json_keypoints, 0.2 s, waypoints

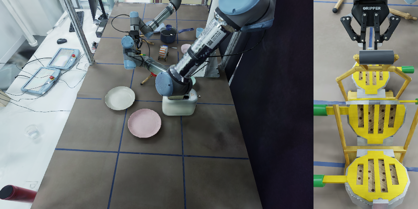R 600 -123 52, -4 61 -79, 100 6 0, 23. L 590 48 152, 3 -60 -80, -100 -5 0, 23. Camera 371 1121 1008, 1 -57 -82, -100 -4 1
{"right": {"points": [604.1, -196.1, 146.7, 578.3, -124.2, 51.7, 621.1, -121.8, 51.6]}, "left": {"points": [585.6, 120.1, 247.9, 568.1, 46.4, 152.3, 611.0, 48.8, 152.3]}}

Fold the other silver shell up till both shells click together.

{"right": {"points": [603.6, -188.6, 194.4, 588.9, -116.0, 99.4, 608.9, -114.8, 99.4]}, "left": {"points": [586.0, 120.2, 248.2, 579.8, 47.2, 152.7, 599.8, 48.2, 152.6]}}
